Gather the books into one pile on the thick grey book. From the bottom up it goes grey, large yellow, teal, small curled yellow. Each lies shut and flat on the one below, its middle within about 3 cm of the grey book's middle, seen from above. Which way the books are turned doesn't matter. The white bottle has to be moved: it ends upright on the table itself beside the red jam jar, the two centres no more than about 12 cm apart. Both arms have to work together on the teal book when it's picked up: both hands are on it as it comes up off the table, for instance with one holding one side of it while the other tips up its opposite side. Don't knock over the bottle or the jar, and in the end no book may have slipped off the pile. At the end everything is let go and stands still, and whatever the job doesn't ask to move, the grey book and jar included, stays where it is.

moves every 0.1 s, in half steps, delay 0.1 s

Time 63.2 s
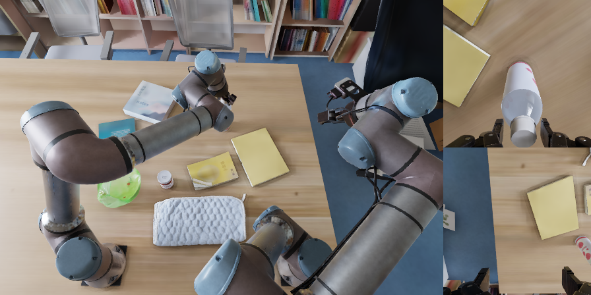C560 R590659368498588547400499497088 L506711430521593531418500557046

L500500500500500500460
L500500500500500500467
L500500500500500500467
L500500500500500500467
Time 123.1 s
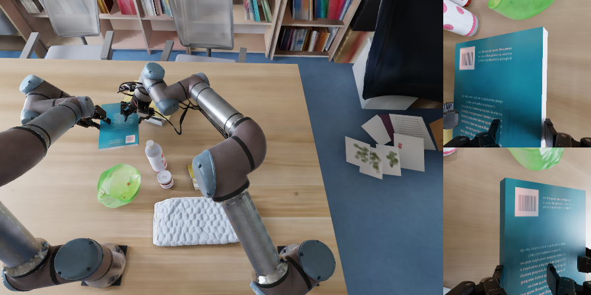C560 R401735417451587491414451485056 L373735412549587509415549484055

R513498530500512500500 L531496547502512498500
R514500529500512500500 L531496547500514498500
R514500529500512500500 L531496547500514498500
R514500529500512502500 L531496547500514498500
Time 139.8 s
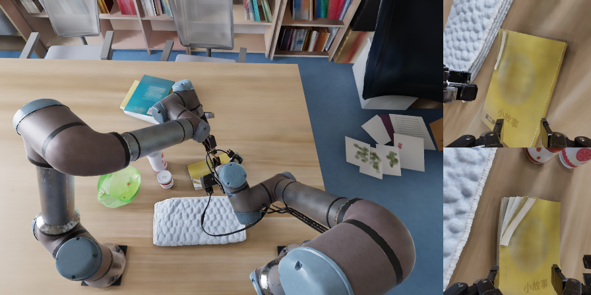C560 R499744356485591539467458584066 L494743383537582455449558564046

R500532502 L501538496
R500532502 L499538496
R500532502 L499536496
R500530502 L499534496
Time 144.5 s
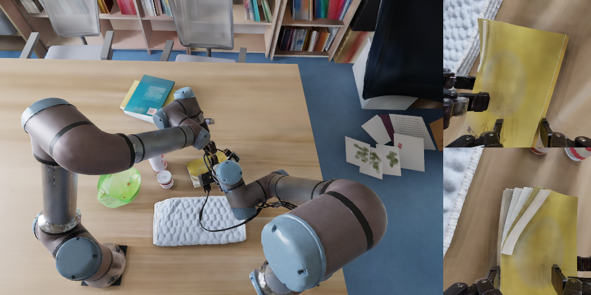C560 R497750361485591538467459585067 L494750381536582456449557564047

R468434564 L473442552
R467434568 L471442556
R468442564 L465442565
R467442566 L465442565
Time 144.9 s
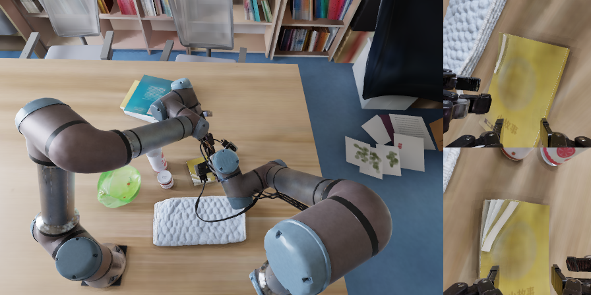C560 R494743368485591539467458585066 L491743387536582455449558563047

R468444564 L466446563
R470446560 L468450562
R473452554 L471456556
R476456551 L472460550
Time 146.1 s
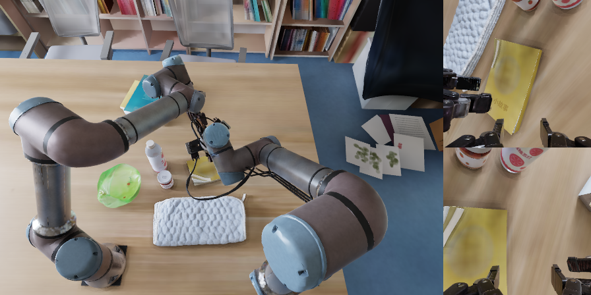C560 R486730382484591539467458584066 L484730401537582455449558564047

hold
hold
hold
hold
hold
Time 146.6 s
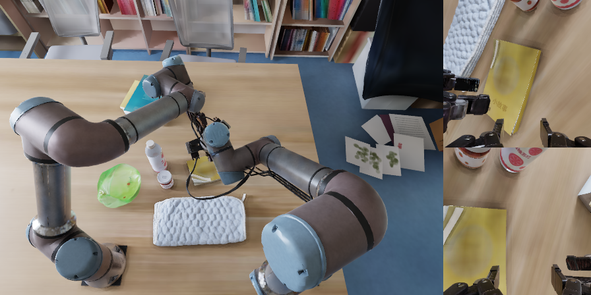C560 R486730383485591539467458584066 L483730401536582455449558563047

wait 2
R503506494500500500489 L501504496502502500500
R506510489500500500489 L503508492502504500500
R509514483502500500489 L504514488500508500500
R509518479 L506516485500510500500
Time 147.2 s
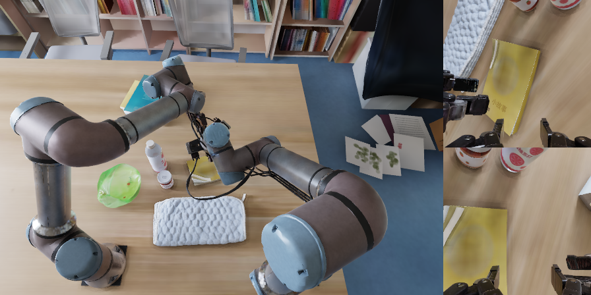C560 R487731382485591539467458584062 L483731401536582455449558564047

R512518478 L507518483500512500500
R512518478504502503500 L505520481500512500500
R512518478 L505520481500512500500
R510518477 L505522483500512500500
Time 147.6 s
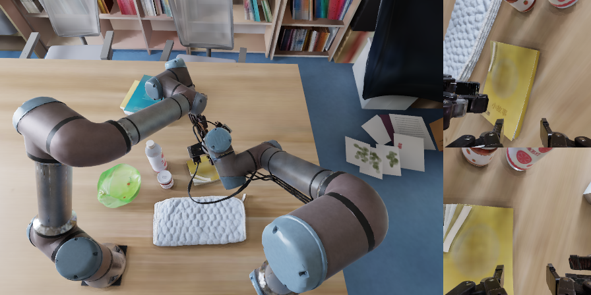C560 R488733380484590540467457584055 L484733399534582454452558566047

R510518477 L505522483500512502500
R512518478504500501500 L505522483500512502500
R512518478 L505522481500510502500
R512518476 L507522481500510500500
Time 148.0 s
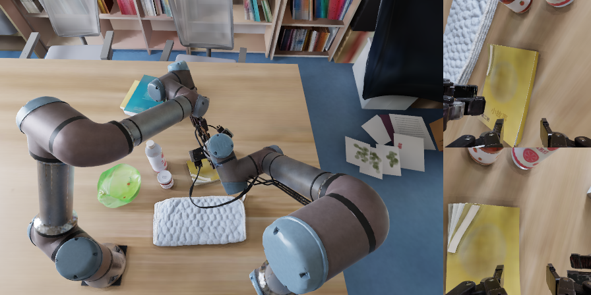C560 R489735377484590541468456584055 L485735397531582452455557569047

R512518476504500501500 L507522481500510500500
R510518475 L507522483500512500500
R510518477 L507522483500512500500
R510518477504500503500 L505522483500512500500
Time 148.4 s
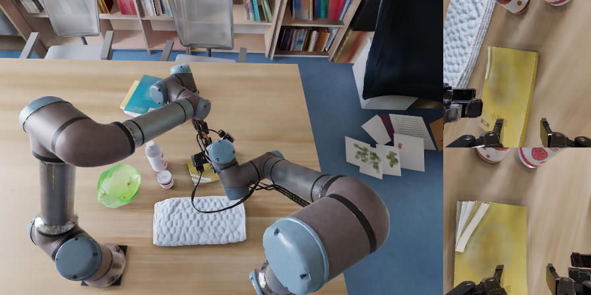C560 R491738374484589542468455583055 L485738395529582451458557570047

R512518478 L505522483500512500500
R512520476 L505522481500512500500
R512520476504500503500 L505520481500512500500
R512520478 L505520481498512500500
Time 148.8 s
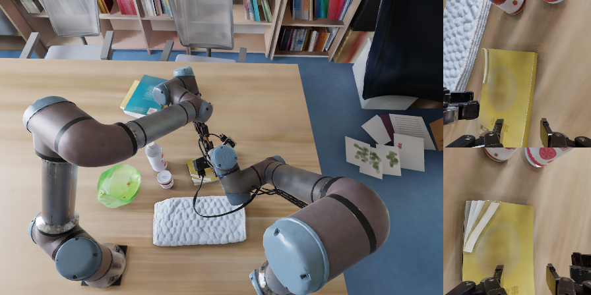C560 R492740372483589543469454583055 L486740393527582450462557573047

R512520478 L505520483498512500500
R512520478504500501500 L505522483498512500500
R512520478 L505522483500512500500
R512520478 L507522483500512500500
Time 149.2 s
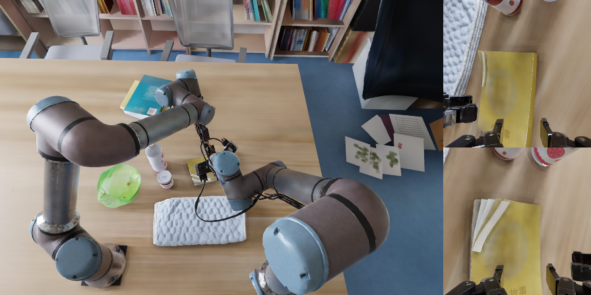C560 R493742369483588544469452582055 L487743391525582448465558574047

R512520476504500501500 L505522481500512500500
R512520476 L507522481500510500500
R512520476 L507522483500510500500
R512522476504500503500 L507522483500508500500
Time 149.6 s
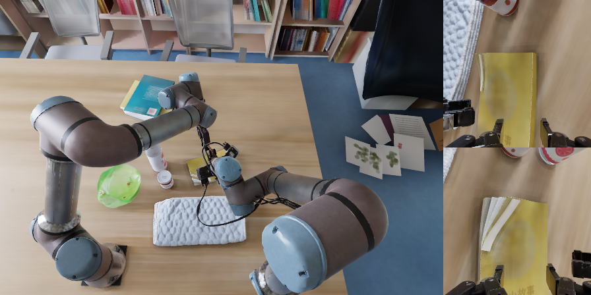C560 R495745367483587545469451582055 L487745389522582447469558576047

R512522476 L507522483500506500500
R512522476 L507522483
R512520478 L507522483
R512520478 L507520483
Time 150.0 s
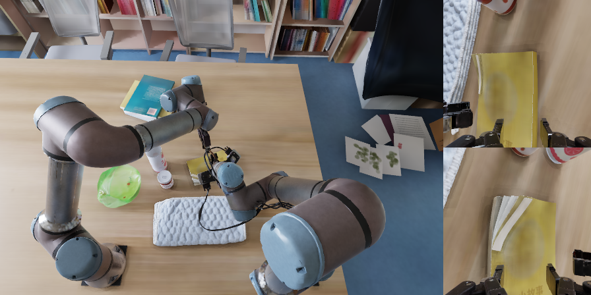C560 R496747364482587547469450581055 L488748387521582446471558576047

R509516483 L504516486
R509516483 L504516486
R509514483 L504514486
R508512485 L504514488
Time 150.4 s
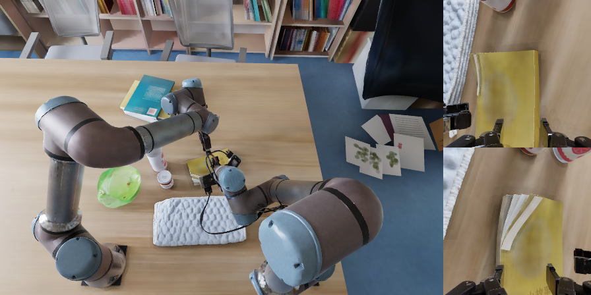C560 R497749362482587547469450581055 L489749386520582446471558577047

R506512489 L504514490
R503514494 L503514492
R501514496 L503514494
R500514498 L503514496
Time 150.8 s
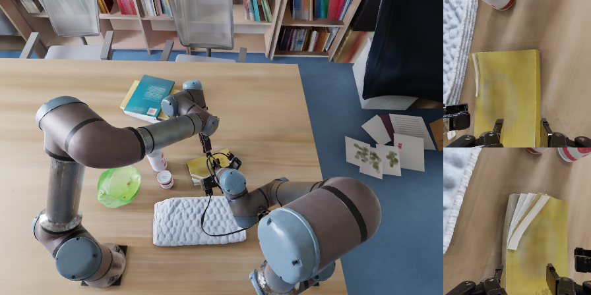C560 R498751360482587547470450581055 L489751385520582446471557577047

R500514498 L502514498
R500514498 L502514498
R500512498 L500512498
R500510500 L503512496
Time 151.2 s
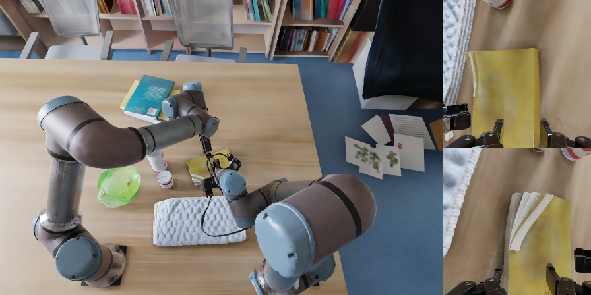C560 R498753360482587547470450581055 L489753384520582446471557577047

R500510502 L503510496
R499508504 L503510496
R497508504 L503508494
R497506506 L503508494
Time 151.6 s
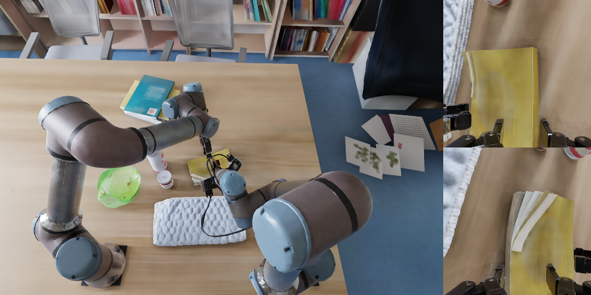C560 R498754360482587547469450581055 L489754384520582446471557577047

R497506506 L503508492
R497504506 L503506494
R497504506 L503506492
R497502506 L503504492
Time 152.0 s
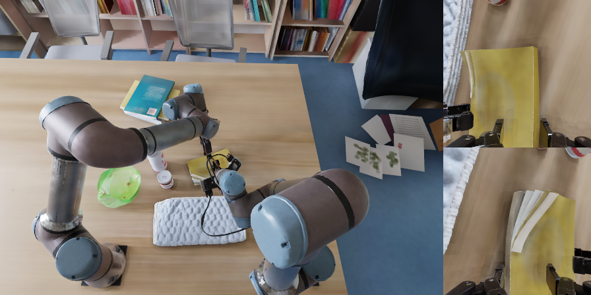C560 R498755361482587547469450581055 L489755384520582446471557577047

R497502508 L503504492
R497502508 L503504492
R497502508 L503502492
R497500508 L503500492
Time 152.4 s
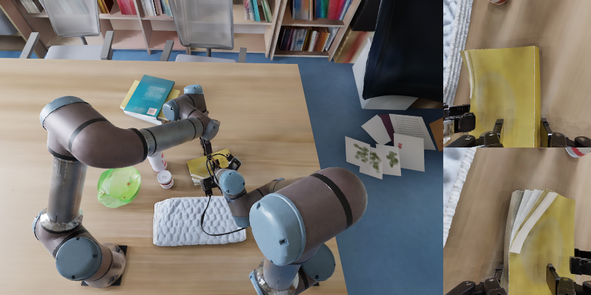C560 R498755361482587547469450581055 L490755383520582446471558577047

R497498508 L503500492
R497498508 L503498492
R497498508 L503498492
R499498504 L503496494
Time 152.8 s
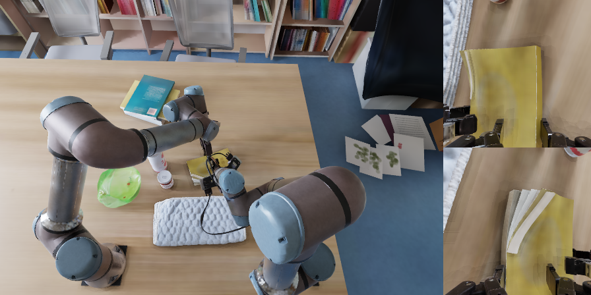C560 R498755362482587547470450581055 L490756382520582446471558576047

R499498504 L503496494
R499498504 L503496494
L505496497
L505496497
L505496497
L505496497
L505496497
R499496504 L505496495
R499494506 L505498493
R497486508 L505490493
R497478508 L505482493
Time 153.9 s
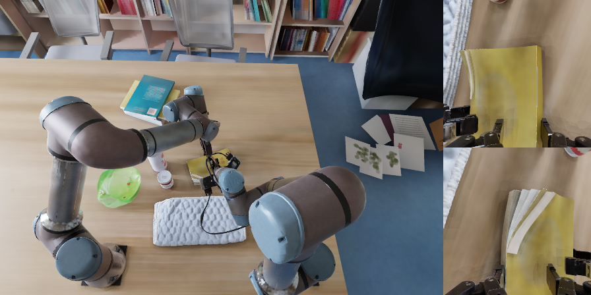C560 R497755362482587546469450581055 L490756382520582446471557577047

R497464508 L505466493
R497450508 L503454492
R497438508 L505440493
R497428506 L505432493
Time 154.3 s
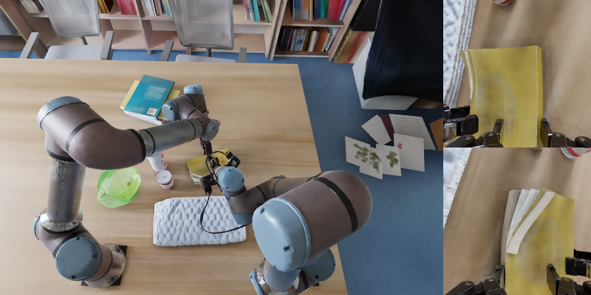C560 R497753362482587546469451582056 L490753382520582447471557577047

R499420506 L505424493
R499416506 L505418493
R499414506 L505418493
R499414506 L505416493
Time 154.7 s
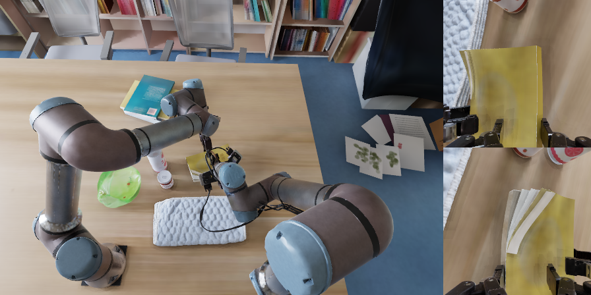C560 R497745362482587546469451582056 L490745382520582447471557577047

R499418506 L505422493
R499422506 L505426493
R497432506 L505436493
R497442506 L505446493
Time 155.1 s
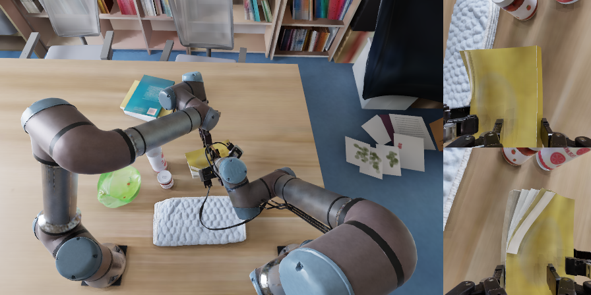C560 R497737363482587546469451581056 L490737382520582447471557577047

R497458506 L505460493
R497470504 L505472493
R497480504 L505482493
R497486504 L505488493
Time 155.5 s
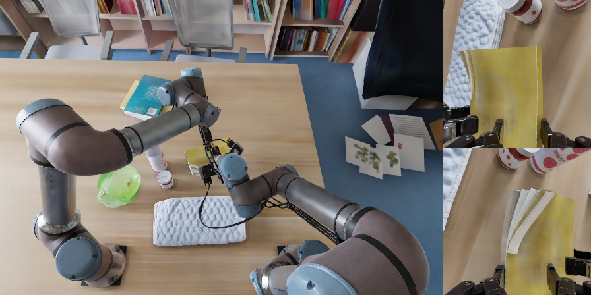C560 R497731363482587546469451582056 L490732382520582447471557577047

R499488506 L505492495
R499490506 L505494495
R499490506 L505494495
R499492506 L505494495
R490492515 L498494502
R482492523 L488494510
R475492532 L481496519
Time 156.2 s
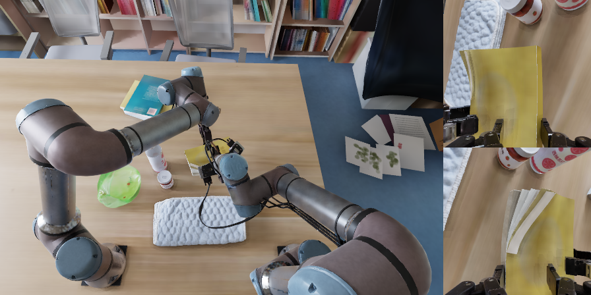C560 R497730363482587546469451581056 L490731382520582447471557577047

R470492538 L476496523
R475492532 L481498517
R472492534502498500500 L479498519498498500500
R472492536 L478500521
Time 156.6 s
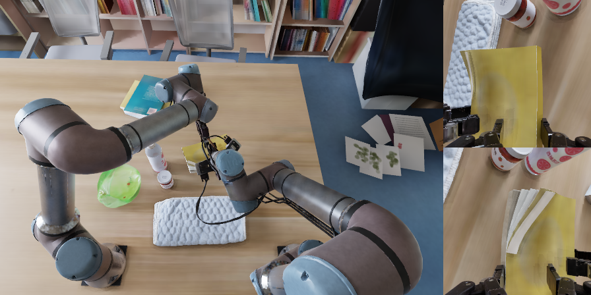C560 R495730366482587546469451582056 L487730385520582447471557577047

R470492538502496500500 L474500524498496500500
R469492542 L472500526498494500500
R474492534 L479500519
R474492534502494500500 L479500519
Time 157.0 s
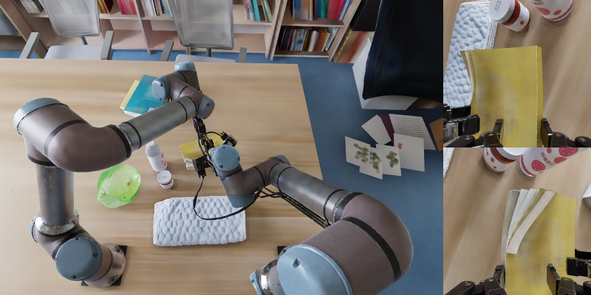C560 R491730370482587545468451581056 L484730389521582447470557577047

R474492534502494500500 L476500521498494500500
R472492538502492500500 L474498522498494500500
R469492542504492501500 L472498526498492500500
R474492534504494503500 L479498519498494500500
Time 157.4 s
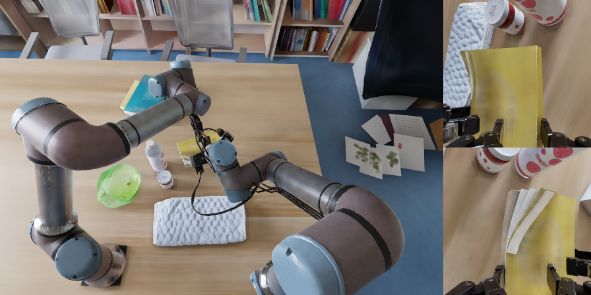C560 R489730373481587545466451580056 L480731392523582448468557576047

R474492534504492503500 L479498519498494500500
R474492536504492503500 L476500521498492500500
R472492538502490502500 L474500524498492500500
R469490542502490502500 L472500526498490500500
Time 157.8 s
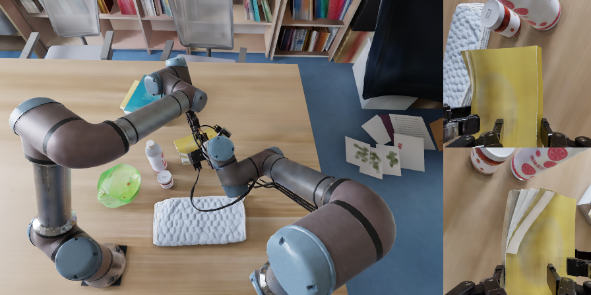C560 R486731377480587544463451579056 L477731395524582449466557575047

R474490534502492500500 L479500519498492500500
R474492534502492500500 L477498519498492500500
R474492536502490500500 L477498519498490500500
R474492538502490500500 L474498522496490499500
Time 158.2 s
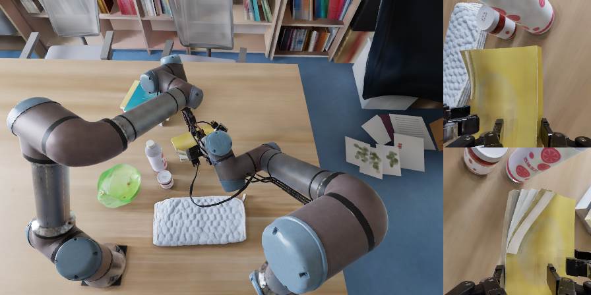C560 R483730380478587543460451578056 L473731399526583450463556574047

R471492542502488502500 L472498524496488499500
R478492535502490502500 L479498519496490499500
R476492535502490502500 L479498519498490500500
R476492537502490502500 L479498519498488500500
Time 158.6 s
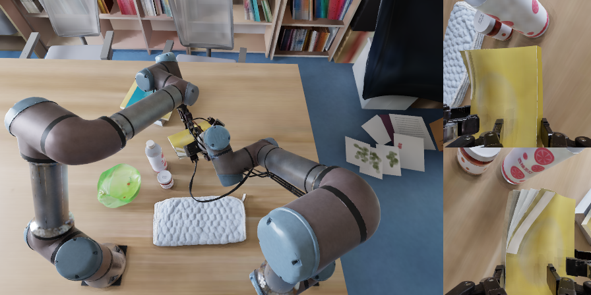C560 R480730384476587542457451576056 L470731402528582451460557572047

R474492538502488500500 L474500522498488500500
R471492542504486501500 L474500526498486500500
R476492535504490501500 L481500519498488500500
R476492535504488501500 L479498519498488500500
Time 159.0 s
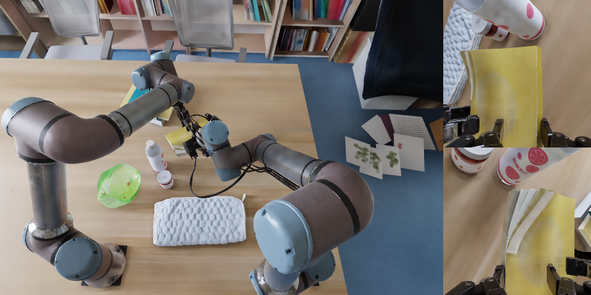C560 R477730388474587541453451574056 L466731405530582452456557570047

R474492536502488502500 L478498521498488500500
R472492538502486502500 L474498522498486498500
R471494542502484502500 L474498526498484498500
R476494535502488502500 L481498519498488498500
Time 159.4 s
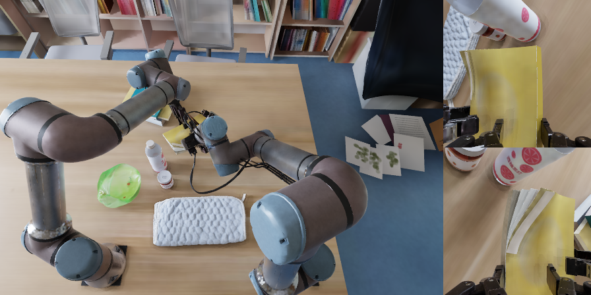C560 R475730391472587540450451572056 L463731408532582453453557568047

R476494535502488502500 L480498521498488498500
R474494536502486500500 L478498521498486498500
R472492538502486500500 L476498523498486500500
R469492542502484500500 L474498526498484500500
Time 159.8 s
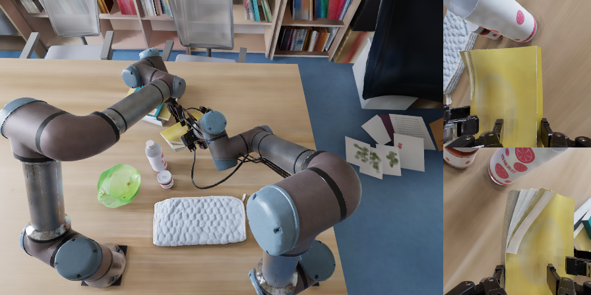C560 R472730396469587538446451569056 L459731412535582455449557565047

R474492534502488502500 L481498519498488500500
R474492534502486502500 L480498521498486498500
R474494536502486502500 L478498521498486498500
R472494538502484502500 L476498523498484498500
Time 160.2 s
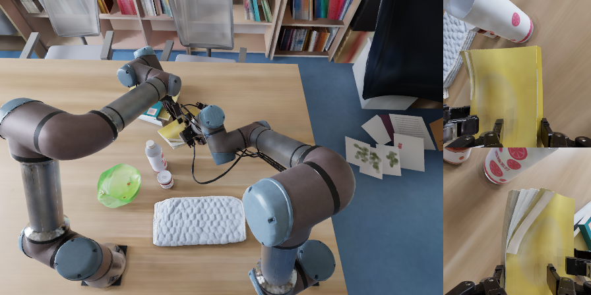C560 R469730400467587536442451565056 L455731415537582457445557562047

R469494542502482502500 L474498526498484498500
R467494543502482502500 L472498526498482498500
R467494543502482500500 L471498528498482498500
R467492543502482500500 L471498528498482498500
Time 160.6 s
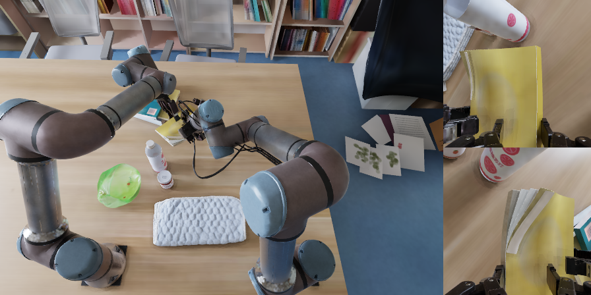C560 R466730404465587534438451561056 L451731418541582460441557558047

R467492543502482500500 L473498528498482500500
R467494543502482502500 L473498528498482500500
R467494543502482502500 L473498528500482500500
R465494543502482502500 L471498528500482498500
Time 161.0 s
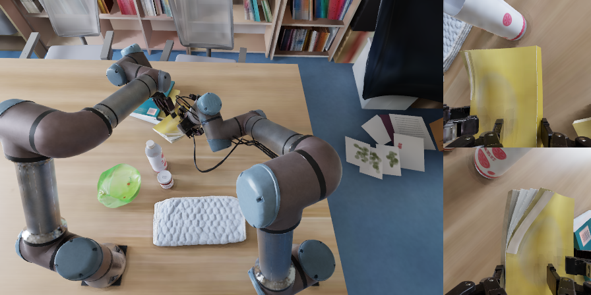C560 R463730409463587532434451557056 L447731422543582463437557553047

R465494543502480502500 L471498528500482498500
R473494532502486502500 L480498521498486498500
R473494532502486502500 L480498521498486498500
R473494532502486502500 L480498521498486498500
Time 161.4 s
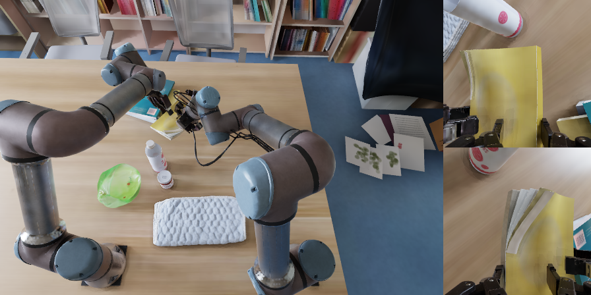C560 R459730414460587529430451552056 L443731425546582467433557548047

R470494536502484502500 L478496525498486498500
R468494537500482500500 L476498526498484498500
R473494530500486500500 L482498522500488498500
R471494530500486500500 L482498522500488498500
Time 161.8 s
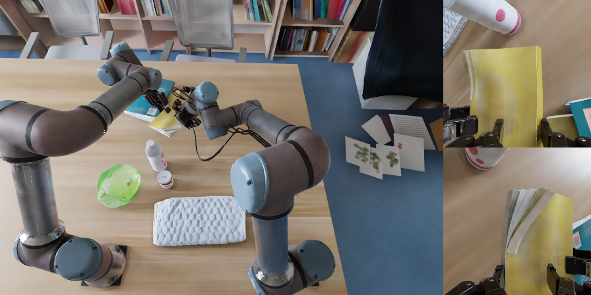C560 R457730418459587527427451547056 L439731428548582469431557544047

R471496532502486502500 L482498522500488498500
R468496533502486502500 L480496525500486500500
R466496537502484502500 L478496527498486500500
R473496530502488502500 L484496522498488498500
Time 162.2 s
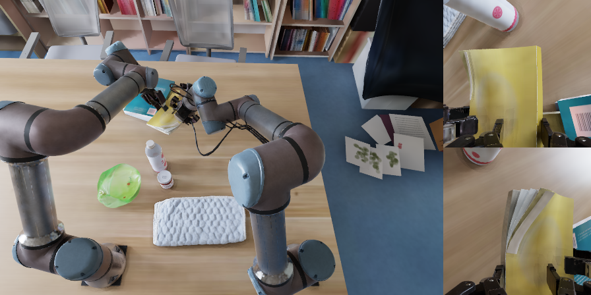C560 R454730421458587524425451544056 L436731431549582472429557541047

R471496530500488502500 L482496522498488498500
R471496532500488502500 L482496522498488498500
R468494533500486502500 L480496525500488498500
R466496535500486502500 L478496527500486498500
